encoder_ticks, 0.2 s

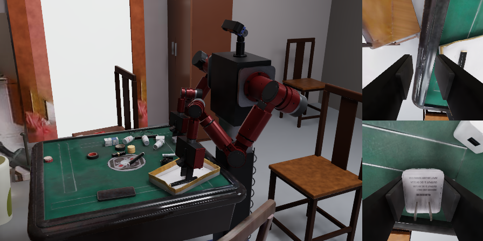R joints 123 -87 26 115 28 -119 -114, 255 -230 25, 13 2 -99, 19 -98 1, 39. L joints -118 -96 116 -113 -4 134 -39, 424 372 125, 13 2 -99, 17 -99 1, 30. Camera 899 1615 850, -32 -88 -34, -94 34 0
3443,1057,2342,3351,2364,689,751,39,703,959,3370,767,2001,3570,1604,30

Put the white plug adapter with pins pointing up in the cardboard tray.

3472,999,2388,3375,2392,602,752,0,703,959,3370,767,2001,3570,1604,30
